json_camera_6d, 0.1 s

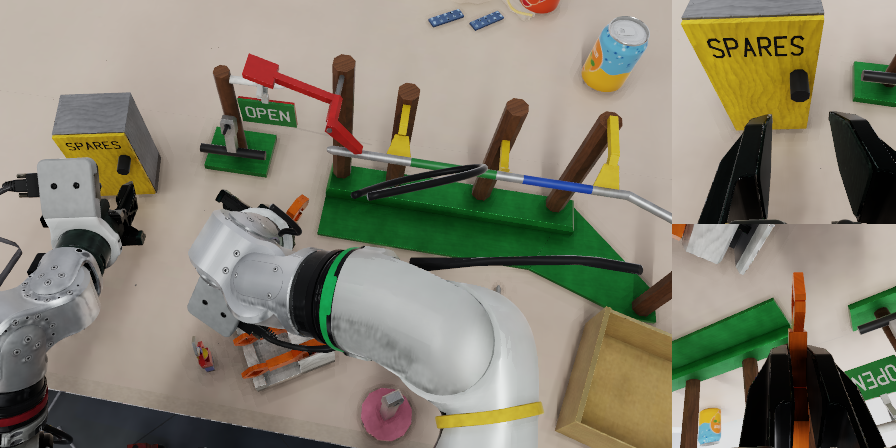R -58 15 609, 11 -3 99, -83 -55 8, 9. L -246 -38 646, -4 -61 79, 100 -4 2, 32. Camera 662, 0 -46 -89
{"right": {"position": [-0.058, 0.015, 0.609], "rotation": [-0.541, 0.837, 0.083, -0.833, -0.547, 0.081], "gripper": 0.009}, "left": {"position": [-0.246, -0.038, 0.646], "rotation": [-0.023, -0.793, -0.609, 0.999, -0.043, 0.018], "gripper": 0.032}}

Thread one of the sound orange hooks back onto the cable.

{"right": {"position": [-0.052, 0.001, 0.607], "rotation": [-0.409, 0.882, 0.233, -0.900, -0.432, 0.057], "gripper": 0.000}, "left": {"position": [-0.246, -0.038, 0.646], "rotation": [-0.024, -0.793, -0.609, 0.999, -0.044, 0.018], "gripper": 0.032}}
